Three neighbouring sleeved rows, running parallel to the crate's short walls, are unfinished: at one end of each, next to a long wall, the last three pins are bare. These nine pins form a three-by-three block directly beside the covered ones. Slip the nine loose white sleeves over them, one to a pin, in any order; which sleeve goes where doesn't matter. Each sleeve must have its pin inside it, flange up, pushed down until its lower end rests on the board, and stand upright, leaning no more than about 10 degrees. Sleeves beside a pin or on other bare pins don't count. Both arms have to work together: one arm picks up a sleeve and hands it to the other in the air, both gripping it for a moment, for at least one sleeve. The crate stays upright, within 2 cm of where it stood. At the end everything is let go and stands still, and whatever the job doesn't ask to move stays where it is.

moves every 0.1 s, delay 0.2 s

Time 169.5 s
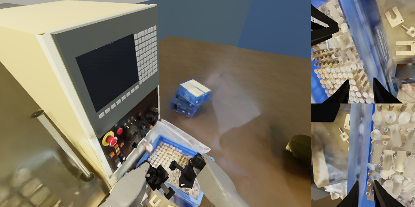C541 R530719337466594494544522587019e583655239 L509712338537591520428541445031e432651236 E500540

R496515503496507490500e468499506 L501494484504507491500
R487507498496504497500 L494503485500504497500
R488506497 L494503490500503498500
R498507500e482499498 L498499492502503496500
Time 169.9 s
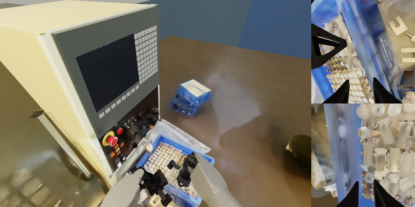C541 R530723339477597493553519582019e575655241 L510710333548585521429552453031e426650231 E500540

R502509501e480499497 L499498492502503496500
R495508497 L498499490501503497500
R489509493 L497501490501503497500
R495510495 L498500491502504497500
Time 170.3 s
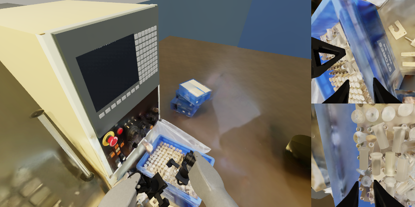C541 R530724342477597493555518581019e569655242 L510710330554582521430557456031e424649228 E500540

R499508497e487499497 L497500493501503498500
R500505498e488499497 L497500496
R498503497 L498499499
R495503494
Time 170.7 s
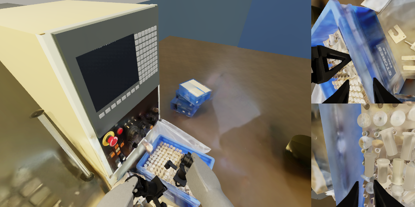C541 R529726341477597493555519582019e566655242 L509711327558579520431561460031e421648226 E500540

R498503495
R499503495
R500503496
R500501498
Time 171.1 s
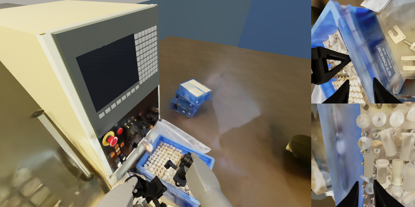C541 R528727341477597493555519582019e564655241 L509711327558579520431561460031e421648225 E500540

hold
hold
hold
R498505502
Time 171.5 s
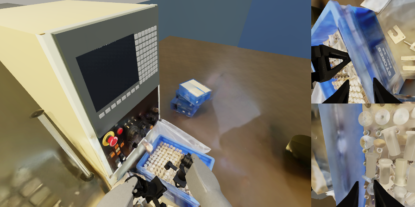C541 R528727340477597492554520582019e564655241 L509711327558579520431561460031e421648225 E500540

R497510503500502500500
R496512503
R496509502
R496505502500501501500
R497505501e491498501
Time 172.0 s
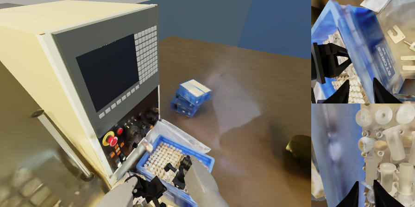C541 R527732340477597492556520581019e562654241 L509711327558579520431561460031e421648225 E500540

R498506500
R498507499
R499508499
R500504500
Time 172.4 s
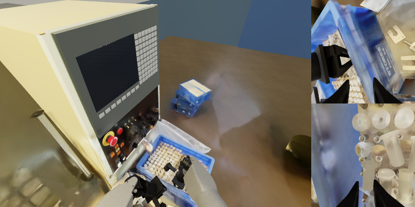C541 R526734341476597493556520580019e559654242 L509711327558579520431560460031e421648225 E500540

hold
hold
hold
hold
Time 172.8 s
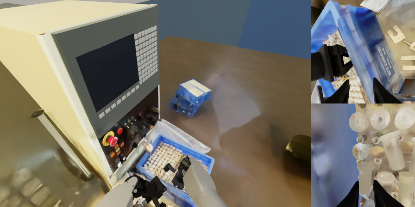C541 R527735341476597493556520580019e559654243 L509711327558579520431560460031e421648225 E500540

R498499501
R496500502
R497500501
R498499500
R498498500500500500495
R498498500500500500495
R499498500500500500491
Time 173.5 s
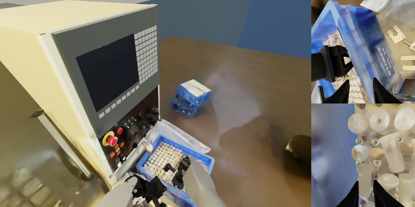C541 R526736342476597492556520580018e558653243 L509711327558579520431560460031e421648225 E500540

R500499500500500499492
R501499501500500499493
R500499501500500500495
R501499500500500500495
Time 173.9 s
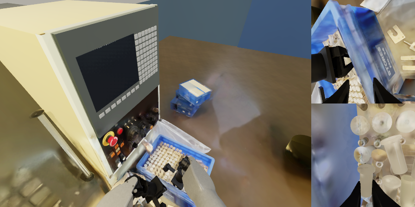C541 R525736341476597492556520580014e558653243 L509711327558579520431560460031e421648225 E500540

R501487500500500500505
R501474500
R499472502503496506500
R502480504507492511500
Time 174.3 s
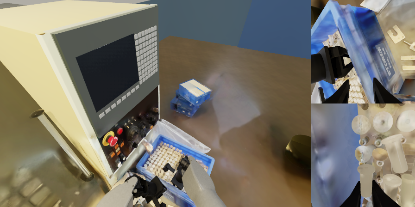C541 R525734341476597491556521580014e559654243 L509711327558579520431560460031e421648225 E500540

R506487501508490514500
R509489499507490513500
R508487500507489513500
R507485503508489514500e523501497
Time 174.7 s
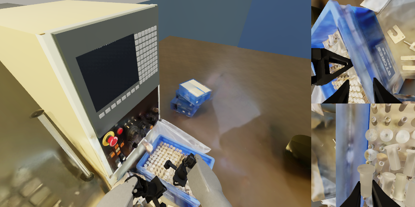C541 R525726342462592495543522587014e563655240 L509711327558579520431560460031e421648225 E500540

R510486504508490514500e525501499
R516489504508490513500
R515491504507491512500 L510497510
R511491502506491511500 L520494521
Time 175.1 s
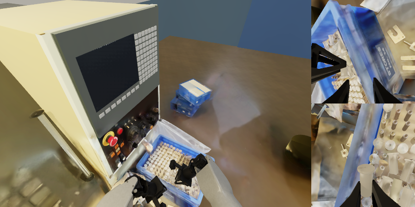C541 R527721343442582497522519596014e571656239 L509711327558579520431560460031e422648227 E500540

R508495501505493508500 L522491524
R508495502505494508500 L528489525
R509495503504494509500e515497507 L525494522
R510495503504494508500e516496508 L522499519
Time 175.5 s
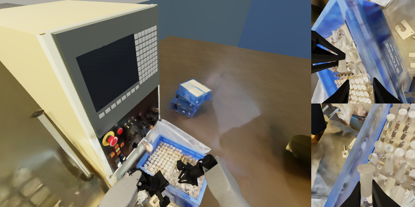C541 R529719342433574495510515598014e575656240 L514709334557579521431560460031e426649231 E500540

R511497504503496504500 L516498512
R507496504503497503500 L514499510
R503496502503497504500 L512503508
R503496502502496504500 L512505506
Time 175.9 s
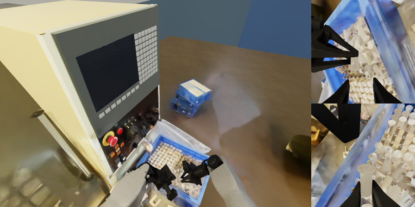C541 R533718343426567494502512599014e579655242 L522708340558579520432561460031e433651237 E500540

R504497502502497504500 L512502506
R505497504502498503500e510497505 L512500505
R505497503502499503500e512497504 L509500505
R507498502502498502500 L508501505
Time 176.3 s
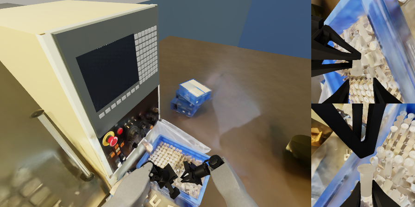C541 R532717343423563492497509600014e579655243 L525710342558579520431560460031e436651240 E500540

R506498503 L508501505
R503497503501499502500 L508501505
R501496503 L506499503
R501497502 L503499502
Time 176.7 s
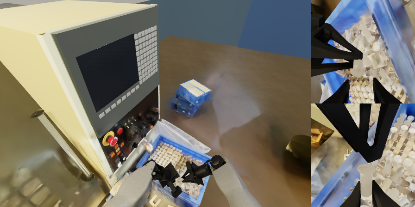C541 R534717343421561491494508600014e582654244 L527711343558579520431560460031e438651241 E500540

R501498502 L502499501
R501498502
R501498502
R501498501
hold
